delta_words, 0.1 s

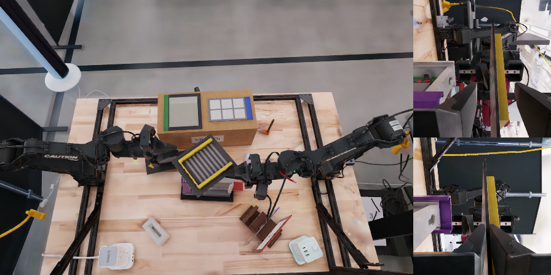R 62 779 229, -100 1 -8, -1 -100 1, 3. L -112 783 311, 100 0 -3, 0 -100 1, 33. Camera 1034, 0 91 41, 100 1 0

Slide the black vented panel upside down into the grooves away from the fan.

R left 1 down 4 away 1 tipaway 0 close 3 L tipaway 0 close 1
